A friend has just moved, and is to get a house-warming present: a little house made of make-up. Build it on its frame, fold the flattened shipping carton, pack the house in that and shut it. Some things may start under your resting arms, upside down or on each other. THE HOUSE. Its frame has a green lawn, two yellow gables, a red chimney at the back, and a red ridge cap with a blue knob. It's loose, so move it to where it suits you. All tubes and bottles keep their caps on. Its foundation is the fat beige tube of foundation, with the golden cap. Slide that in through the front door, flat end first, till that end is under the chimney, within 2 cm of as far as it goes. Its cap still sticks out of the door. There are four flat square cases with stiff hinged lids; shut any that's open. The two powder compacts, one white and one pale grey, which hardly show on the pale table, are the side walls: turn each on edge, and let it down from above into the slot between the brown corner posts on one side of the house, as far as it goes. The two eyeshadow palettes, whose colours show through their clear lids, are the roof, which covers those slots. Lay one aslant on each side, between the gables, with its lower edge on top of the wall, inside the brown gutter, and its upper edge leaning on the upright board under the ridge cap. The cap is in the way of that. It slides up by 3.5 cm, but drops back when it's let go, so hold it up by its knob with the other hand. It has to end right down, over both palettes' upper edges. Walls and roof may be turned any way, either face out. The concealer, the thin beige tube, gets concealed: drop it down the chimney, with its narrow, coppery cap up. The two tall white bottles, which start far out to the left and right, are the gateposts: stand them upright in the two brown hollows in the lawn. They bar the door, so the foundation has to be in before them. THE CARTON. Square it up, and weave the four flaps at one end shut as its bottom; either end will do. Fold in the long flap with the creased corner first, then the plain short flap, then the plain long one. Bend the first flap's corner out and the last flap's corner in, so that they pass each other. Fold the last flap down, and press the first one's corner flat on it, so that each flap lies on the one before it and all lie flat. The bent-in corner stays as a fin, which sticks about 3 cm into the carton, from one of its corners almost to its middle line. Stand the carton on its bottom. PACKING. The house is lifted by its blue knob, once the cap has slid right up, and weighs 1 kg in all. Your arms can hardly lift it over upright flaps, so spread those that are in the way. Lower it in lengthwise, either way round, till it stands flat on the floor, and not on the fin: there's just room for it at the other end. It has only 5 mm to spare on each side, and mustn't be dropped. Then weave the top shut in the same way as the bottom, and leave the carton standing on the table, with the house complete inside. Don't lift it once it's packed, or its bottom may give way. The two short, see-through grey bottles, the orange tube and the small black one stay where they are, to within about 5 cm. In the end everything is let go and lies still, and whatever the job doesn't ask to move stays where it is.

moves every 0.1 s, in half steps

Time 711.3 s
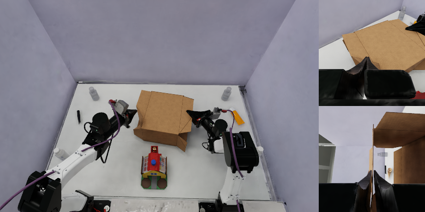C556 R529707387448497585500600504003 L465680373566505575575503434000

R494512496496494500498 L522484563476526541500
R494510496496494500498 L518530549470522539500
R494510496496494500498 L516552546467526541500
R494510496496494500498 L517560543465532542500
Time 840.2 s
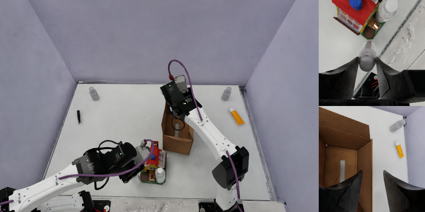C556 R526681379534559573590457493040 L466696305549583526549498413035

L532518520502506495490
L529524519500504496490
L528526520
L526526521
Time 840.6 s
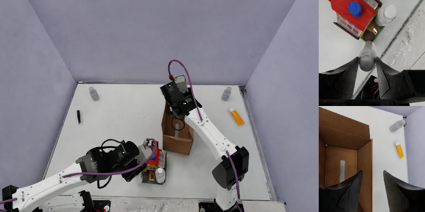C556 R526681379534559573590457493040 L469697306550582526549498413035

L521524516
L518524513
L514520511
L513518509
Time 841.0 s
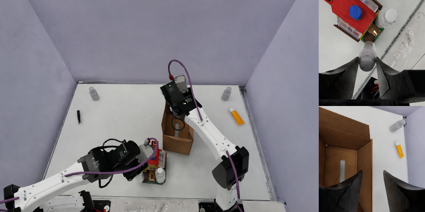C556 R526681379534559573590457493040 L469698307551582526549498413035

L512518510
L512518510
L512518510
L512520510
L512518510
L511518508
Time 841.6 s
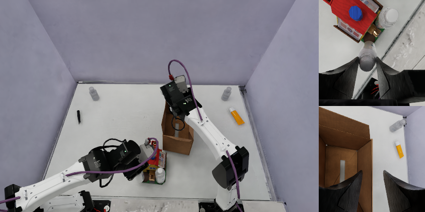C556 R526681379534559573590457493040 L470699307551582526549498413035

L510512506
L509512505
L509512505
L507512505
L507512505
L507512505
L507512505
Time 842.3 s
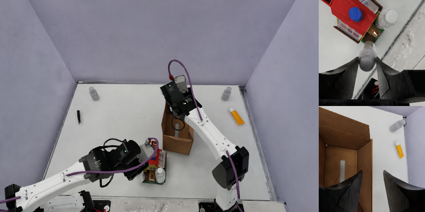C556 R526681379534559573590457493040 L470699307551582526548498413035

L507512505
L506510504
L505506502
L504500500
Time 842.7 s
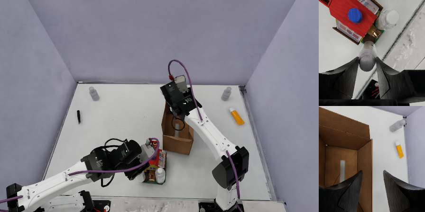C556 R526681379534559573590457493040 L471700308551582526548498412035

hold
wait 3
L510504502502502499490
L517506503
L522510505501502502490
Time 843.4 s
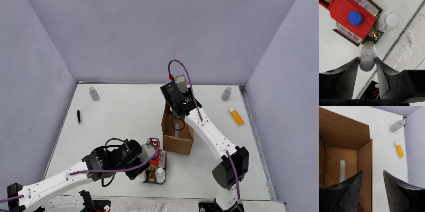C556 R526681379534559573590457493040 L472701309552582526548498412035

L521512505
L519508506
L515504504
L513502503
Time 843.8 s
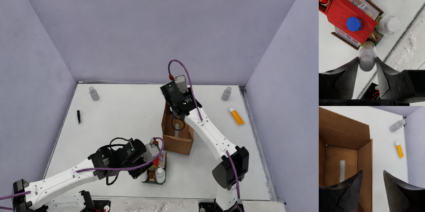C556 R526681379534559573590457493040 L474703310550583525548498412035

L509506500
L505512497
L503512496
L503506496
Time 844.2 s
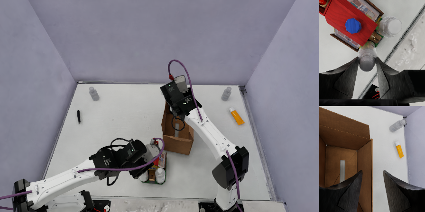C556 R526681379534559573590457493040 L474704310551582525548498412035

L504500498
L504498498
L503500496
hold
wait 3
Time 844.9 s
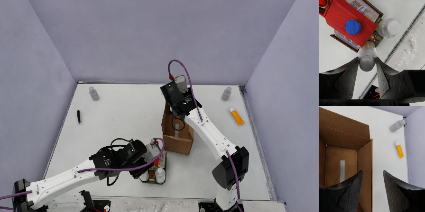C556 R526681379534559573590457493040 L475704310551582525548498412035

hold
hold
hold
L498502501
L499506503
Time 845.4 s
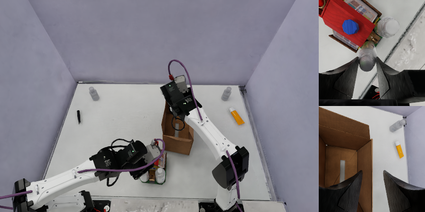C556 R526681379534559573590457493040 L475705309551582525547498412035

L499510503
L499510503
L499510503
L501510502
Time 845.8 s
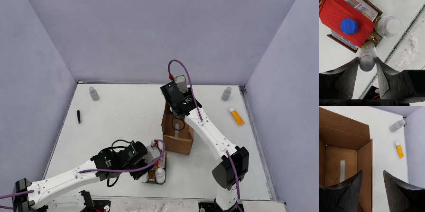C556 R526681379534559573590457493040 L475706309551582525547498412035

L501510502
L499514503
L498514501
L498512501
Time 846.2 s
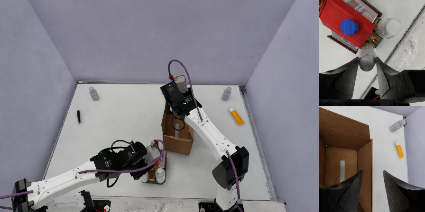C556 R526681379534559573590457493040 L475706309552581526547498412035

L498512501
L497514499
L496512500
L497506499
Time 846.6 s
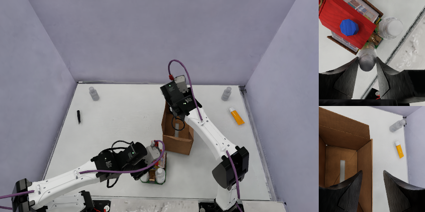C556 R526681379534559573590457493040 L475708310552581526547498412035

L496504497
L496504497
L496504497
L496504497
L496504497
L496504497
L496504497
L497504499
L497504499
L497502499
L497502499
L496502497
L497502499
L497502499
L496502497
L497502499
L497502499
L497502499
L497502499
L497502499499500503518
L497502499499500503518
L497502499499500503517
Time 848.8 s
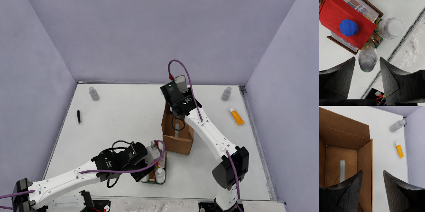C556 R526681379534559573590457492040 L475708310552582526547498412051

hold
L496500497
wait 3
L496500500
L496500500
hold
hold
L486470494
L474440488
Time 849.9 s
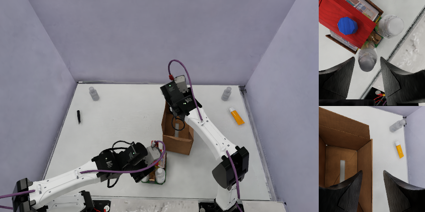C556 R526681379534559573590457492040 L474708309550583525547498412052

L456406479
L447378475
L460368464505508493500
L477374458509514496500
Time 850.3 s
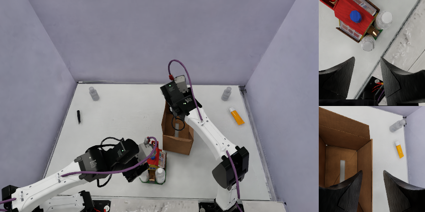C556 R526681379534559573590457492040 L470691306554580526546498411052

L515406463512522496495
L546438475515526499495
L557466489516526501500
L572474505520528499500
